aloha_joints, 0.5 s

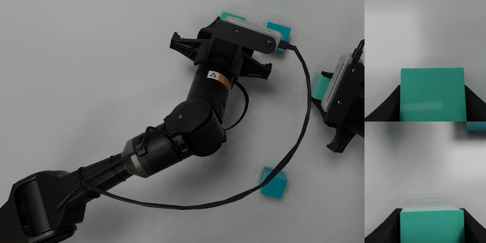R joints -3 91 -95 36 62 -104, 427 -220 359, 56 49 -67, 79 -9 60, 41. L joints -52 123 -133 59 60 -56, 476 -37 401, 94 -4 -34, -7 -100 -7, 40. Camera 118 -44 930, 32 8 -95, 24 -97 0
[-0.909, 2.154, -2.315, 1.038, 1.047, -0.973, 0.40, -0.056, 1.586, -1.653, 0.620, 1.088, -1.817, 0.41]

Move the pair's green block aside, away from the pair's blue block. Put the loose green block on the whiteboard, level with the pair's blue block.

[-0.886, 2.197, -2.369, 1.040, 1.036, -0.964, 0.00, -0.051, 1.614, -1.651, 0.627, 1.057, -1.840, 0.00]
